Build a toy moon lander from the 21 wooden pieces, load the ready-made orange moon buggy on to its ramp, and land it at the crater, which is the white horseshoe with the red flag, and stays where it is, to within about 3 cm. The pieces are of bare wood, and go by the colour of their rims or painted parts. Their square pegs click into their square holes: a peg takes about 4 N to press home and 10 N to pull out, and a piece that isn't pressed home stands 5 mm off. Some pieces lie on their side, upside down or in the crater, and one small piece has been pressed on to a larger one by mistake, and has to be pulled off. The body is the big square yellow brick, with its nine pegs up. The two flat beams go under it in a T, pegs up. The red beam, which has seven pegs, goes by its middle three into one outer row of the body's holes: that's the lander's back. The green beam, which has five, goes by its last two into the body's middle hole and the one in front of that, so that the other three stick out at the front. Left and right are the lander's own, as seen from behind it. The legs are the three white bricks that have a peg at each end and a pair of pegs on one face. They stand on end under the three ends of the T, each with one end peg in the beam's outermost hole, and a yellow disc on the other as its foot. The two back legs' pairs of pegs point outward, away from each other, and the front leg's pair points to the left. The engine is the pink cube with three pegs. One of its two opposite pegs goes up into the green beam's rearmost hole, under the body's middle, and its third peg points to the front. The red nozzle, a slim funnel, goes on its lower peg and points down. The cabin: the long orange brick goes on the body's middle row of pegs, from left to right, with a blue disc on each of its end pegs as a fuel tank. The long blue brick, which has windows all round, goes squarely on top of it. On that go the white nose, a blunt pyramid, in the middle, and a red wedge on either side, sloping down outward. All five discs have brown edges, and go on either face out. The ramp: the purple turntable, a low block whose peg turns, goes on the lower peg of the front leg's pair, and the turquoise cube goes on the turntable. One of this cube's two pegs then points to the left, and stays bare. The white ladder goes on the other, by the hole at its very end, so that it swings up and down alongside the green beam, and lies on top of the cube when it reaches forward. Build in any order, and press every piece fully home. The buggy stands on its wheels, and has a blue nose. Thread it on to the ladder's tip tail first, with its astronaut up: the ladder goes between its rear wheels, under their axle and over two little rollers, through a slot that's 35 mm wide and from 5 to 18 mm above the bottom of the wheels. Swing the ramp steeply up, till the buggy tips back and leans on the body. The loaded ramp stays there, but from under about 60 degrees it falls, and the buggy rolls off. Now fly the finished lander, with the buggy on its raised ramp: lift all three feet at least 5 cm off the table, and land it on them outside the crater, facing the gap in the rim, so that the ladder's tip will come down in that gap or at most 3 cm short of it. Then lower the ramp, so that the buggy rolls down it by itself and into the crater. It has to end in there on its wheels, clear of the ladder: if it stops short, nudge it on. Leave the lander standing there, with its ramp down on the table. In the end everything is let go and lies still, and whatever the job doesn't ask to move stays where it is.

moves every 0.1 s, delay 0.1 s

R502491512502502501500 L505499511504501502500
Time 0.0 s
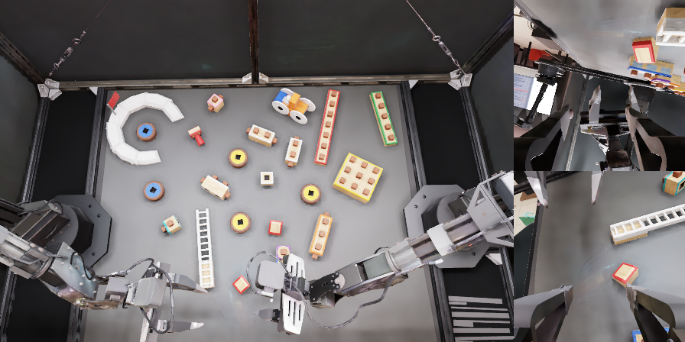C571 R495713249425565488491473404056 L472699244591540488503523597057

R503482525505505501500 L511499522507503504500
R504475531505506502500 L515497530508502505500
R505470534505508502500 L514496535509503505500
R508470537505508501500 L511495534510504505500
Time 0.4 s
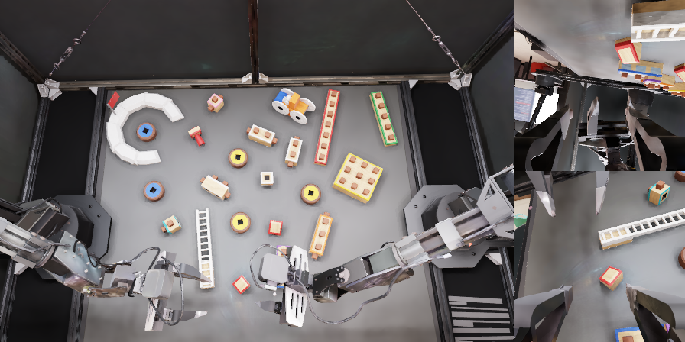C571 R496710254425565493490478403056 L473700249588545488505516599057

R510470537506508501500 L511495536511504505500
R513471535505507500500 L508494537511504505500
R517474535505507499500 L505494538510504505500
R518476535504507498500 L503495538510504505500
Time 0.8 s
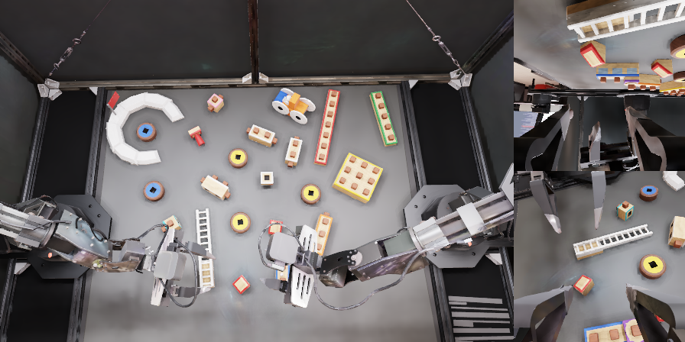C571 R500700268424565506482487402056 L475701262583555490511501599057

R521477533504507497500 L500495539510504505500
R524478533504507496500 L497497539510504506500
R526479530504506496500 L496498538509505507500
R528481529503505495500 L493499537509504507500
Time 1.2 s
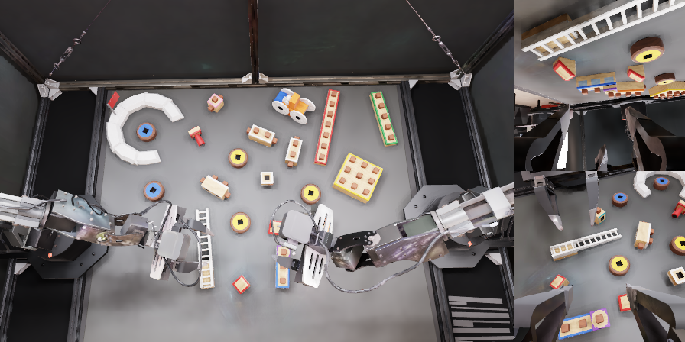C571 R507692279427567515476495403056 L472702275577564492518490598057

R531483526502504494500 L490502536508504508500
R532484524501504494500 L489503535508504508500
R533485522500503493500 L486504534507504509500
R536487519500501492500 L484505534507504510500
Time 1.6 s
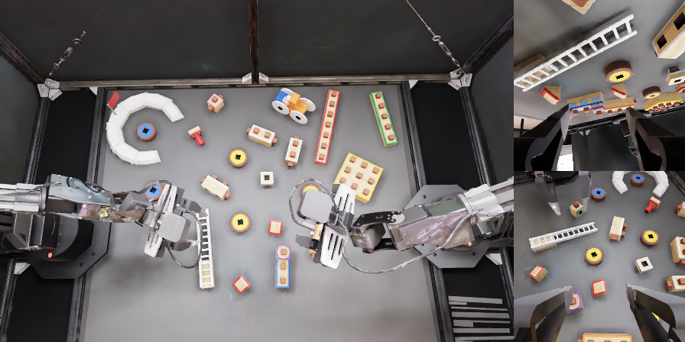C571 R518686289433571520472501404056 L467705286568573494526483595057

R537490517500501492500 L483507533506504510500
R539492514499500491500 L480506532505503510500
R540492510498498491500 L477506532504503511500
R539493508497498491500 L476506530503503511500
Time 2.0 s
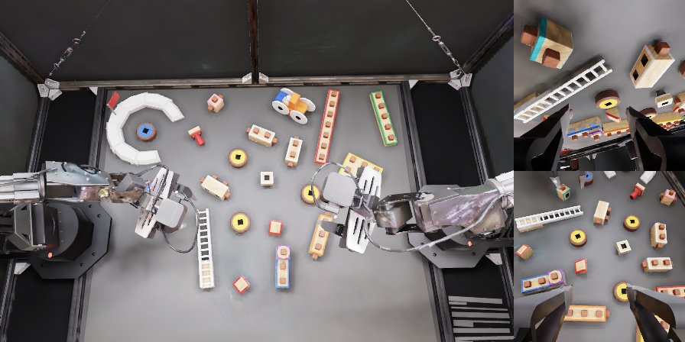C571 R531682295440578520474506404056 L459709296556583496535481592057

R539494505497496492500 L475506528502504512500
R540495501496495492500 L472507526501504512500
R541496500496494491500 L469509525500504513500
R540497496495492492500 L468506524499503512500
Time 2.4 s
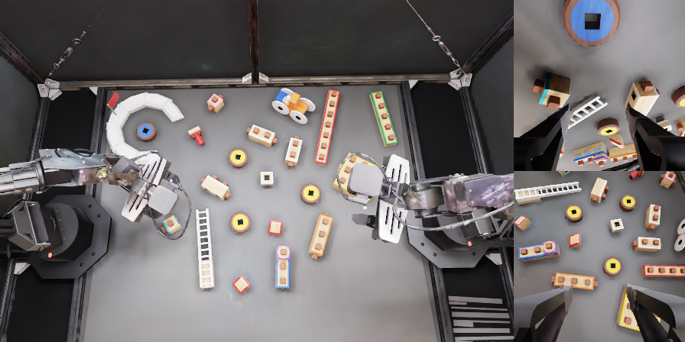C571 R545679297447583515482506402056 L448713304542590495543485589057

R538499494495492492500 L468504520498503512500
R533499493495492493500 L472502518498502510500
R526500494496494494500 L478501514498501508500
R520500494496495496500 L485504510498501505500
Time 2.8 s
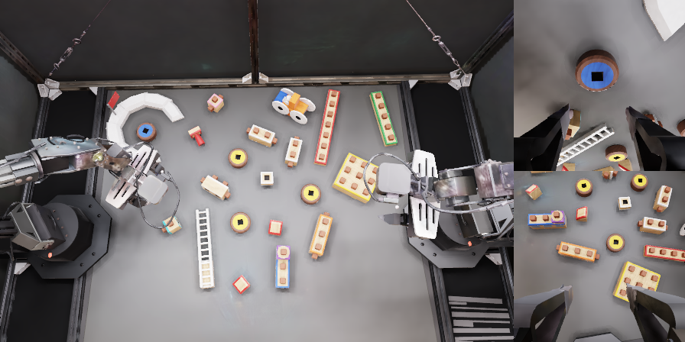C571 R557678296452588507492504400056 L438716309530595491549493587057

R516501494497495497500 L490506505498500504500
R513501494497496497500 L494507504498500503500
R511501495497497497500 L494507502
R510502496498497497500 L493506502
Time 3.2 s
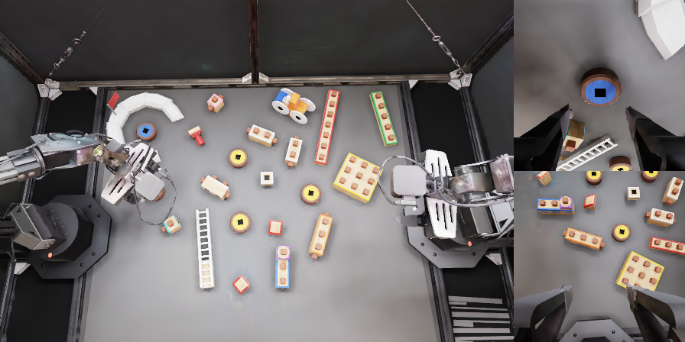C571 R564677294455589501500501400056 L433718311524596489551497586057

R508501498498498498500 L494506502499499502500
R507501496498497498500 L494506501498499502500
R506501497498498498500 L494506500498499502500
R505502497498498498500 L494505500
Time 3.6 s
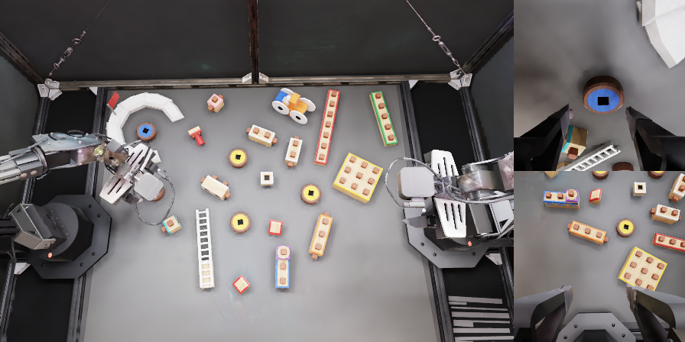C571 R567677293456590499503500400056 L431719311523597488552498586057

R503502498 L497503501
R501502499 L498503501
R499502499 L499502501
R499503499 L498502500
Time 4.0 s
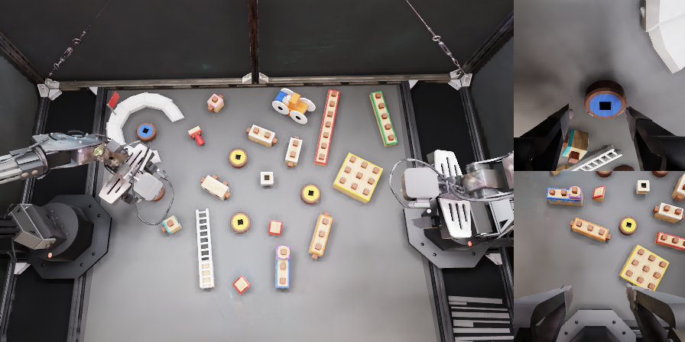C571 R569677293456590497506499400056 L430720311522597488552499586057

R499502499
R499502499
R499501499
R498502499
R498501499
R498501499
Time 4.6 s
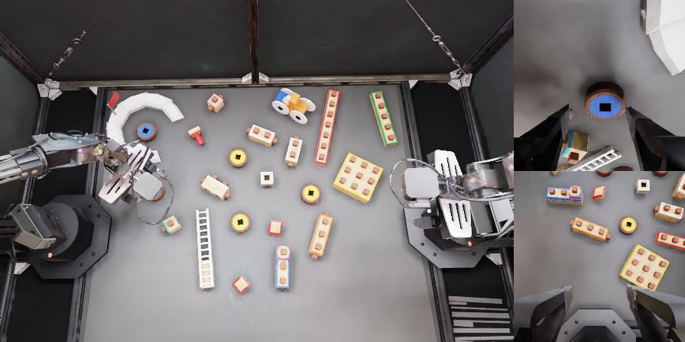C571 R569677293457590497506499400056 L430721311522597488551500586057

R498502499
R498502499
R498501499
R498502499 L503500499
R498502499 L506501500501501500500
R498501499 L507500500
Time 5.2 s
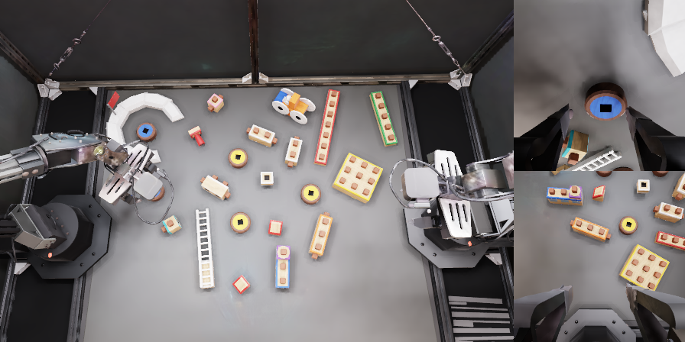C571 R569677293457590497506499400056 L430721311521597487551500586057

R498501499 L506499500
R498502499 L505498501
R498502499 L505497502
R498501499 L505497501
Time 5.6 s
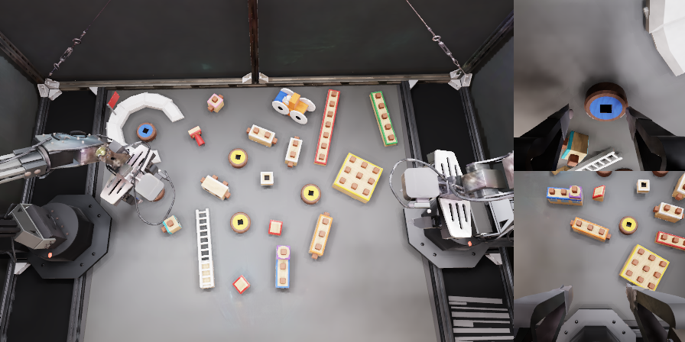C571 R569677293457590497506499400056 L430722311521597487551500586057

R498501499 L505497502
R498502499 L505497502
R498501499 L505497501
R499503499 L505497502
R499501499 L504497501
R498502499 L505497502
R498501499 L505497502
R498502499 L505497502
R498501499 L504497501
R498501499 L505497502
R498502499 L505497502
R498502499 L504497501
R498502499 L505498502
R498501499 L504500502502500498500
R498502499 L505499503
R498501499 L504499501
R498502500 L502499500
R499502500 L502499499
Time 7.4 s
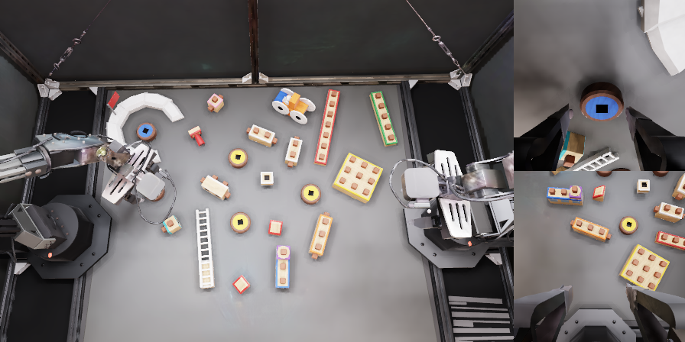C571 R569677293457590497506499400056 L431722312522597488550499586057

L502499499
hold
L502499499
hold
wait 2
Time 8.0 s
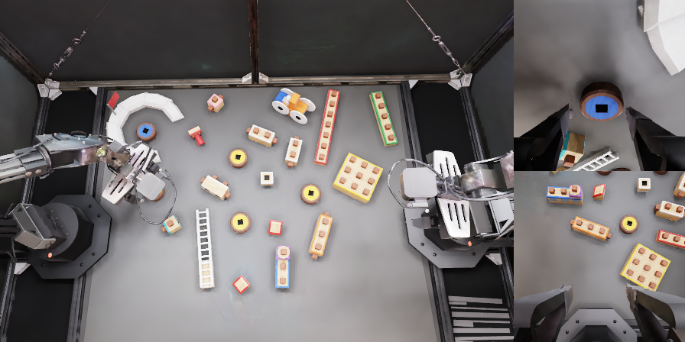C571 R569678293457590496505498400056 L431722312522597489551498586057

hold
hold
L501503499
L503506498
L501506497499500501500
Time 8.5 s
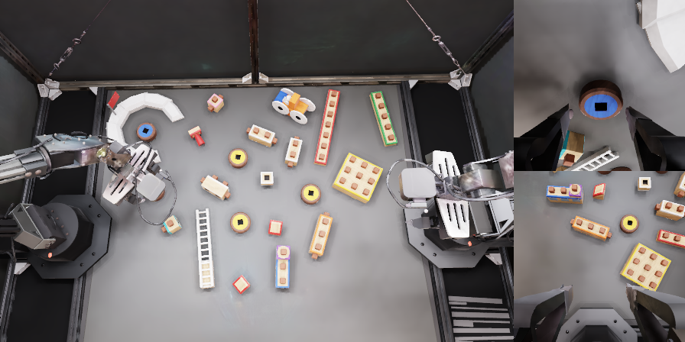C571 R569678292458591496505498400056 L432722312523597489551497586057

L500507497
L500508498
L500507497
L499508498
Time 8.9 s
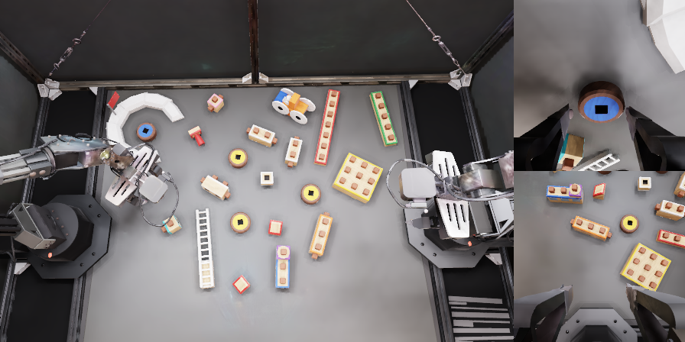C571 R569678292458591496505498400056 L433724311523597489551498586057

L499509498
L498508498
L499504499
L498503498
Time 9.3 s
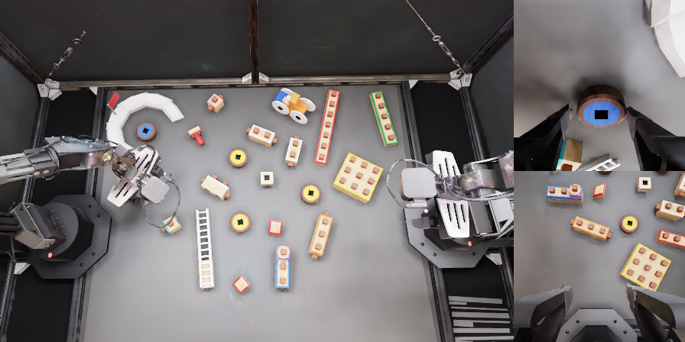C571 R569678292458591496505498400056 L433726311523597489551498586057

L498502499
L498502498
L498502499
L498502499
L498502498
L498501498
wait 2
L499501499
L498502498
hold
L499501499
L498502499
L499502500
L498501499
hold
L499501500499500500460
L499501499499500500460
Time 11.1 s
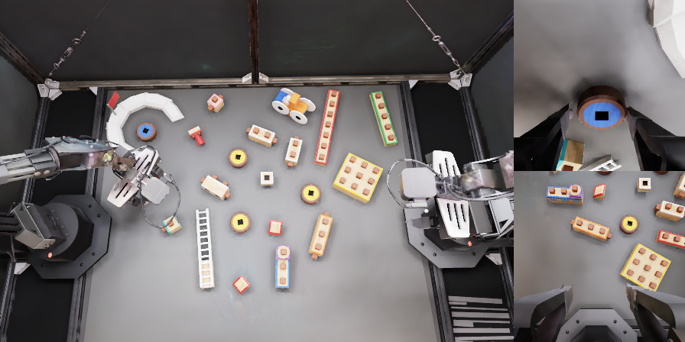C571 R569678292458590496505498400056 L433726311522597489551498586054

L499501500499500501460
L499501500500500501460
L499501500500499500460
L498501500
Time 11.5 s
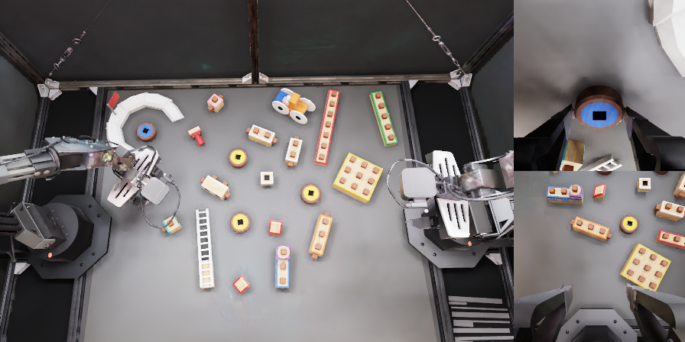C571 R569678292458590496505498400056 L433726311523597488551498586051

L498502500
L498502500
L498501500
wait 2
L498501499
L498501500
L498501499
hold
L502487502500500499490
L505473504501500498490
L513465505
L521462506
L532470502502500500490
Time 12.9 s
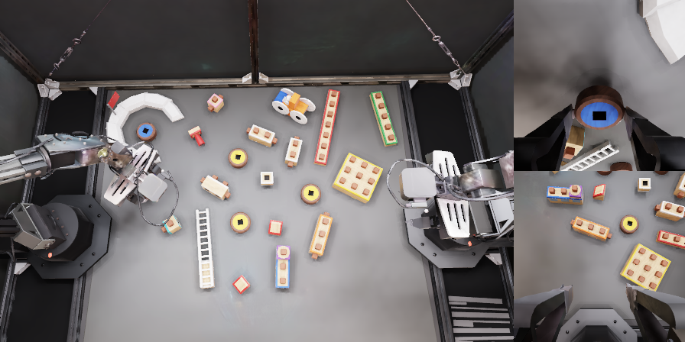C571 R569678292458590496505498400056 L434719311523597488551498586051

L540478498501500501490
L534486499
L535490497
L538492494
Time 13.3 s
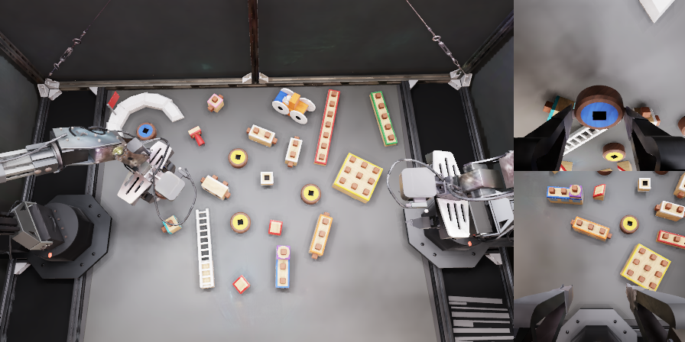C571 R569678292458590496505498400056 L444713310521597488551499586051

L541492493
L542493489
L543494487
L543494485
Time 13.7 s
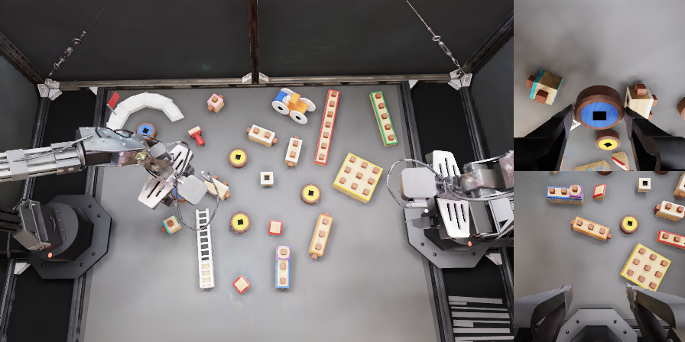C571 R569678292458590496505498400056 L456712306520597488550500586051

L543495484502500497490
L541496480502500498490
L541496478502500497490
L540496477501500497490
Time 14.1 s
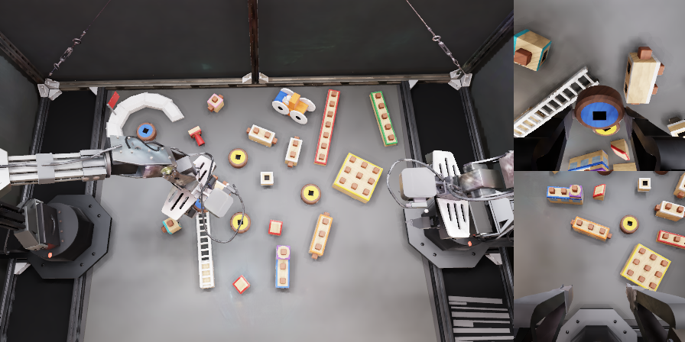C571 R569678292458590496505498400056 L469712300520597489550499587051

L539496476501501497490
L537497475501500497490
L536497472501500496490
L535498469500501496490
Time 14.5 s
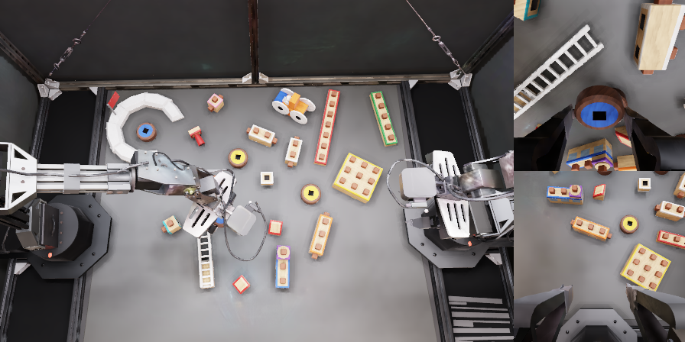C571 R569678292458590496505498400056 L480714291520597490550499587051

L534498470500501496490
L532498470500500496490
L528498470500500497490
L525497472500500496490
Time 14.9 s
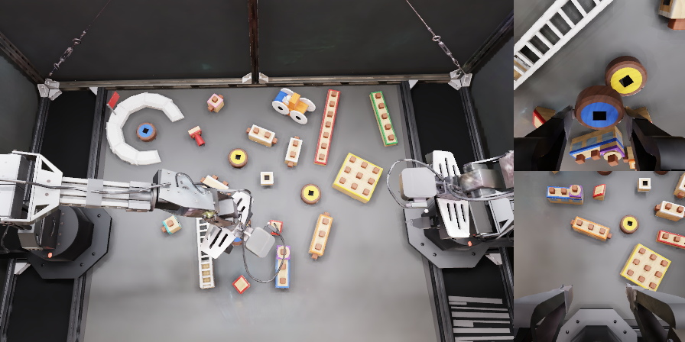C571 R569678292458590496505498400056 L489716281521597489550499587051

L522496478500500496490
L517493488500500496490
L514497493500500497490
L512499494500499497490
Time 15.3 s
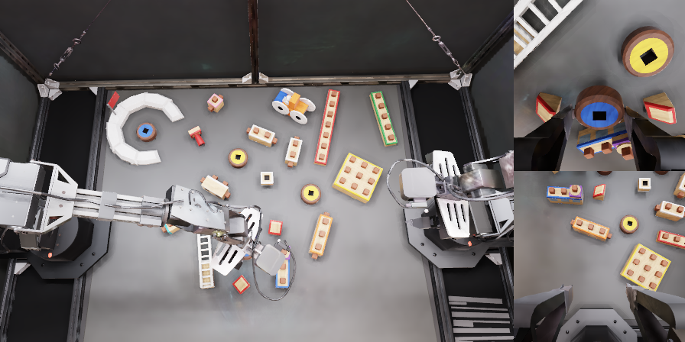C571 R569678292458590496505498400056 L494718274521597489550499586051

L511501493500500497490
L511499493500500496490
L511497493500500496490
L511498494500500496490
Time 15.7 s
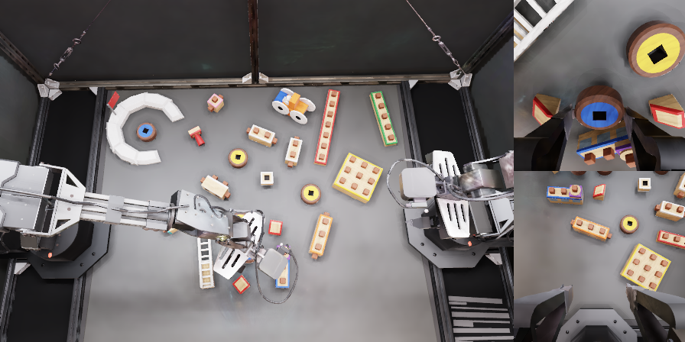C571 R569678292458590496505498400056 L495721272521597489550499587051

L511497494500500496490
L512497495500500497490
L510495496500500497490
L509492497500500496490
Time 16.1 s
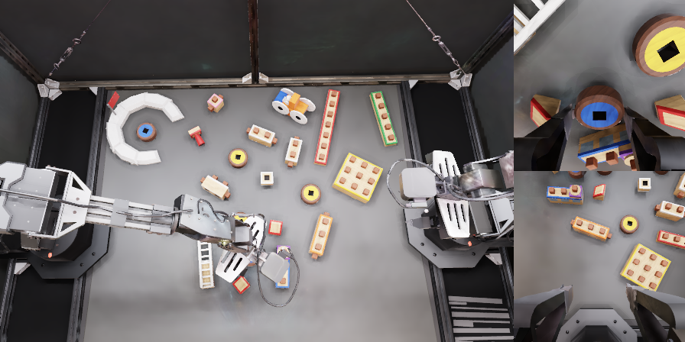C571 R569678292458590496505498400056 L496723271521597489550499587051

L509491498500500496490
L508491499500500497490
L507490499500500497490
L507491499
